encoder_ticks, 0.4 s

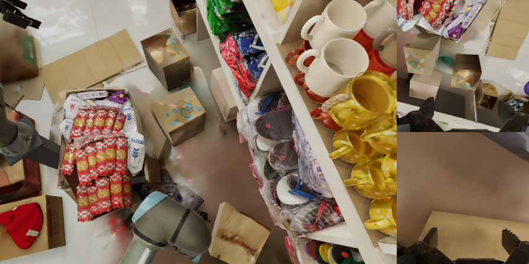R joints 114 -9 111 -191 -129 77, 409 -336 -358, 24 -58 -78, 82 56 -16, 88. L joints 71 -126 111 -104 -82 -16, 378 528 427, 50 -1 -87, 0 100 -1, 88. Camera 412 -260 1087, 19 25 -95, 78 -62 0
3340,1946,3312,-129,576,2926,88,2861,609,3315,862,1114,1870,88

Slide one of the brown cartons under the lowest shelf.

3317,1952,3310,-152,576,2896,88,2861,609,3315,862,1114,1870,88
